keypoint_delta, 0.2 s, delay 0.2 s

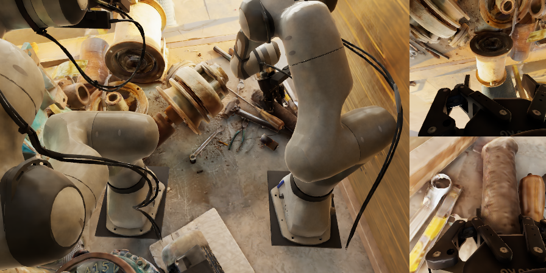R 286 1019 713, 38 77 -51, -69 -13 -71, 53. L -277 508 683, 2 88 48, -100 -1 7, 88. Camera 1049, -2 86 50, 100 3 0

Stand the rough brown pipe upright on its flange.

R506484505472496475529508532
